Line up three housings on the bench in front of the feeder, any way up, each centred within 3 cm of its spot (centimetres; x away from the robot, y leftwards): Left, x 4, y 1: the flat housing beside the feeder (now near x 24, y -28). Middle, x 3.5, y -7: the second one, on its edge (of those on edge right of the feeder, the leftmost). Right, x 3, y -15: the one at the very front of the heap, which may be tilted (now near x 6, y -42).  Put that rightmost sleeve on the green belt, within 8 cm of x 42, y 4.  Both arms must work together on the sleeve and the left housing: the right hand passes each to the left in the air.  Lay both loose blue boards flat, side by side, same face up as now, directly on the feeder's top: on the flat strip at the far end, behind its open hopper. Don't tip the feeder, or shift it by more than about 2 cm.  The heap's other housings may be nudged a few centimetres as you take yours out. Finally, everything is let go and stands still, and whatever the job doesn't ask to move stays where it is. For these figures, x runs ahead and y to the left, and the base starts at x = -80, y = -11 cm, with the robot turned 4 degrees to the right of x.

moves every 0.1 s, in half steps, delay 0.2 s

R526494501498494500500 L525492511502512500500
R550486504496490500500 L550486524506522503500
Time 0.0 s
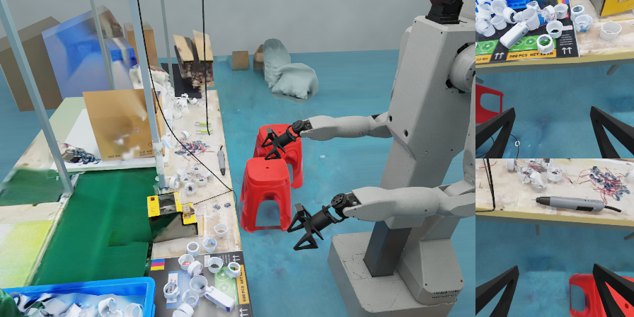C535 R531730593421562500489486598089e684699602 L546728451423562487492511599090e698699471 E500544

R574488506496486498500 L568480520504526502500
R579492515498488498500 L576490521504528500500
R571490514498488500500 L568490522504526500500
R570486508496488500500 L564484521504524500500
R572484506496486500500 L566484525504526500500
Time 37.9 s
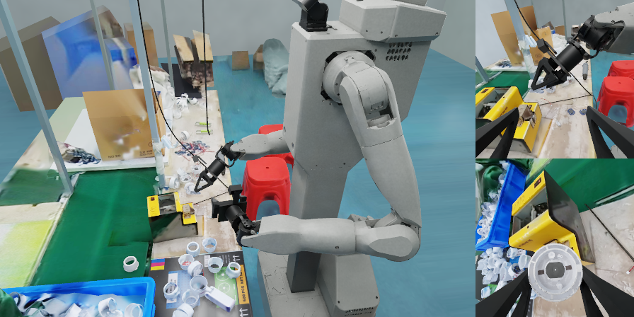C535 R458720507434550443490569572053e595697576 L485702481462508592592517537080e613686416 E500544

R544470485464492499500 L525488521505508507500
R542472487464492497500 L520488519505506507500
R540474489464492497500 L520486519505506507500
R538476489462492497500 L522490519505506507500
R540478489462492497500 L522488519505506507500
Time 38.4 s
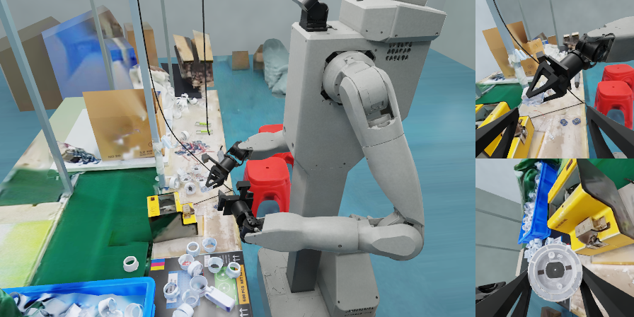C535 R468711502440527425486589543053e604694578 L491699485468502595593521531080e615685416 E500544

R537482491464492495500e518492518 L512492514504504502500
R537486491464490495500e511494522 L505496507
R533486494466490498500
R531486494466490496500
R531484492464490495500
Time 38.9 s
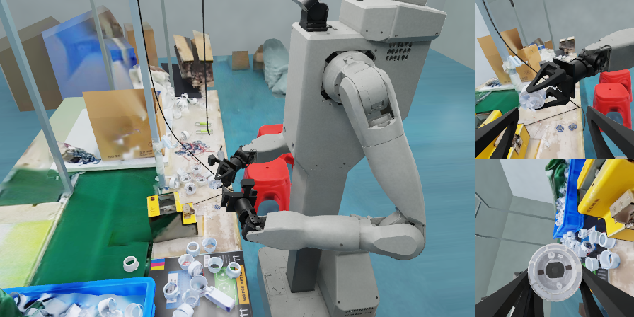C535 R478704500447498415486599506053e609692581 L494698487470500595593523529080e617685416 E500544

R531486492464490495500
R529488492464490495500e493498525
R525490495466490496500e486500530
R514498500482494498500
R506496503484496498500
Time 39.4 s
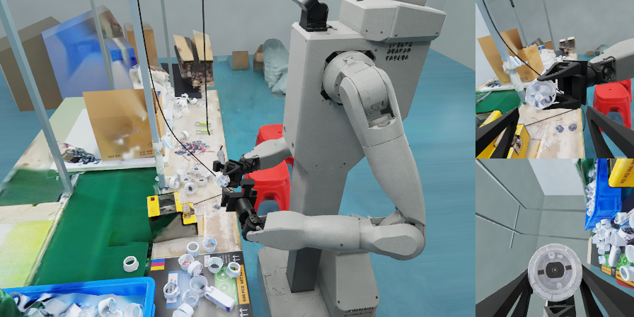C535 R487700497455473415491596474053e609692583 L494698487470500595593523529080e617685416 E500544

R508486501480496499500e483502522
R510490499480494499500e478502529
R508500499486494498500
R506498503484496498500
R508492501482496498500e481502520
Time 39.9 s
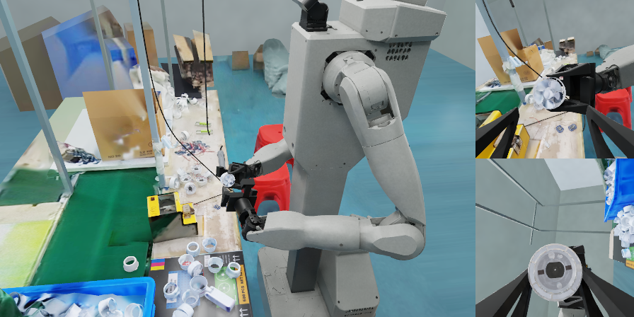C535 R490699497458461418494591460053e606692588 L494698487470500595593523529080e617685416 E500544

R506492499484496498500e476502527
R502498498494496501500
R496502503
R493500505
R496498503
